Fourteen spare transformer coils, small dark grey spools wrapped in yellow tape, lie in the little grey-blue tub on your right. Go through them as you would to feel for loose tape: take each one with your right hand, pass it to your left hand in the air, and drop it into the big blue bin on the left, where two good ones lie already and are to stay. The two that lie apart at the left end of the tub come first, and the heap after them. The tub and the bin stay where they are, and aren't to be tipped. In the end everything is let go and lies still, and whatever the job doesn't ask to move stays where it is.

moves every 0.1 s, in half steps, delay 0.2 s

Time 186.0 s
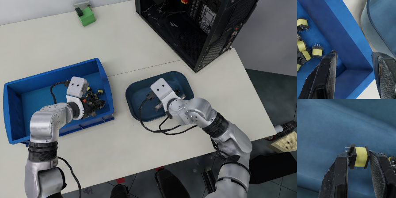C569 R512675320471576558573478565016e560641270 L462664309548572550588464468033e440634247

R439464475534410499490 L572476483504514448500
R442462475535412500490 L576476488505514449500
R442462475535412500490 L575478491505514449500
R450466481533420500490 L571482500505512455500
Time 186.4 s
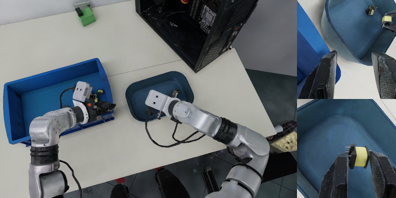C569 R503670314442566547531464588016e566635268 L473662306570555546571441462033e440639245

R458468487533428500490 L563488507502508460500
R471476492524448500490 L548494508501506472500
R476480495517462501490 L534498507501504480500
R489486502510482502490 L518498505502502490500
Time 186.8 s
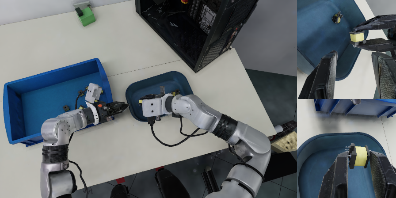C569 R493664310424559526489449585016e566633269 L484660306584535542552426457033e443644246

R497490506506494503490 L513500502
R501492507 L507500499
R502492509 L507500499
R502494509 L507500499
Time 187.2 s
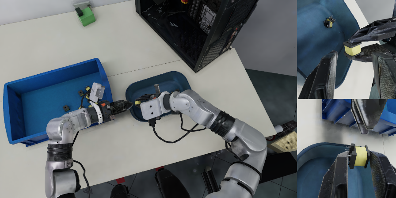C569 R491663308421558518478444580016e564634270 L487660307586530542548424457033e445645247

R502494509 L507498499
R502494509 L506498497
R501494504 L504498499
L504498499
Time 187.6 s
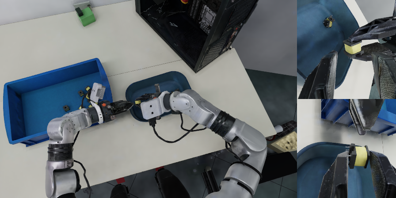C569 R491663309421558519478444580016e564634270 L487660307586530542548424457033e445645247

hold
hold
hold
hold
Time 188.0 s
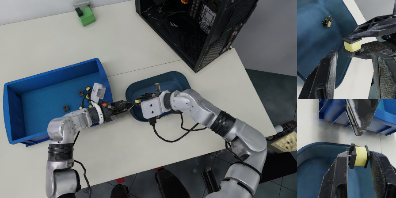C569 R491662309420557519479444580016e564634270 L488660307586530541547423456033e445645247

L508504503
L517508506
L524512511
L525514515
L518512514
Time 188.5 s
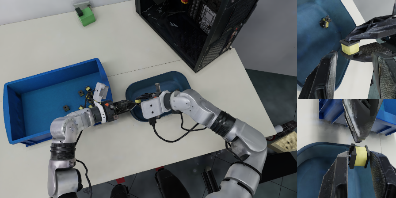C569 R491662309420557519479444580016e564634270 L490661307587529541546423456033e447646247

L511506512
L504502507
L501502504
L500500503500500503467
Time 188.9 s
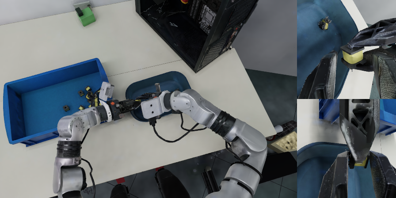C569 R491662309420557520479444580016e564634270 L494662309587529541546423456033e449646249

L500500503500500503467
L500500503500500503481
L501500501500500500486
L501500501500500500486
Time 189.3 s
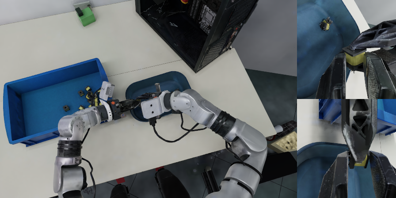C569 R491662309420557520479444580016e565634270 L494662309586530541547423457015e449646249

L501500501500500500486
R500500500500500500514
R500500500500500500512
R506496497500500497510 L492494497501500501490
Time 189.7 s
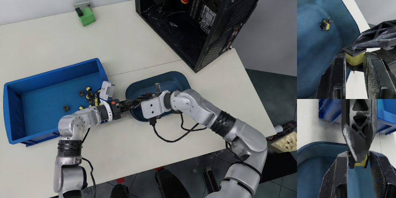C569 R491662309420557520479444580016e565634270 L494663309586530541547423457015e449646249

R511492498 L482490492501498504490
R535488500499504490500 L454478488503488519490
R554484502499508484500 L428468487506476530490
R579496518500516470500 L408474506509462551490
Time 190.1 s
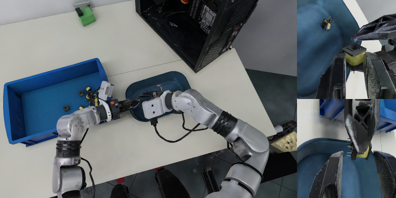C569 R494662309422559521479444580027e566632269 L492662309585532542550425457015e448646248

R588512528502522460500 L400484527511454566490
R594532541502526452507 L383508550511450571490
R597546547502528446507 L366522563511448571490
R600552552501530445500 L355544573510450567490
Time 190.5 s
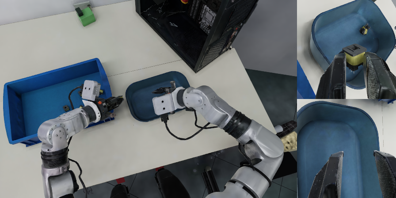C569 R507662313436571528477447582029e570627267 L477659311560553561579448468014e444645245

R605554556502532443500 L355558573507454561490
R590556545502528449500 L376568560506462551490
R580558540502526452500 L398576545505468544490
R555550528502518463500 L442562526506480530490
